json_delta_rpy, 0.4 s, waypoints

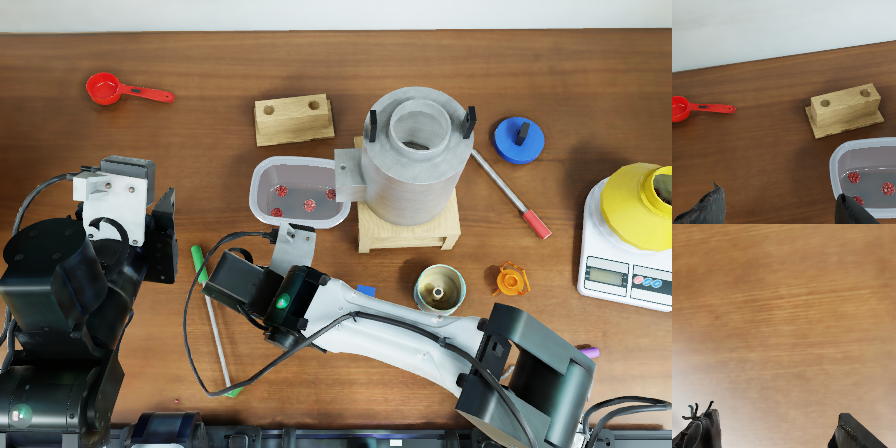R 230 127 88, 39 15 -91, -9 -97 -21, 34. L 264 241 348, 89 -4 -46, -9 -99 -9, 44. Camera 30 33 898, 35 1 -94, 1 -100 -1

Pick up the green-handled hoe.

{"right": {"position": {"x": -5.9, "y": 100.3, "z": -22.1}, "rotation": {"roll": 2.4, "pitch": 1.4, "yaw": 23.3}, "grip": 0.36}, "left": {"position": {"x": -2.6, "y": 12.3, "z": 3.0}, "rotation": {"roll": -4.6, "pitch": -1.3, "yaw": 6.2}}}
